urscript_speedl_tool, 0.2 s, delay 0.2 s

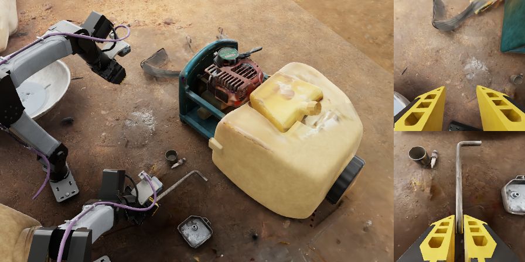R -136 950 437, 50 75 43, 66 -2 -75, 10. L -268 788 812, 25 91 32, 78 1 -63, 47. Camera 986, 0 80 60, 100 0 0

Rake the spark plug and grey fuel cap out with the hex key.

speedl(in_tool([-0.017, 0.001, 0.014, 0.01, -0.02, 0.01]), a=5) # right
rq_move(255) # right
speedl(in_tool([0.000, 0.000, 0.000, 0.00, 0.00, 0.00]), a=5) # left
rq_move(126) # left
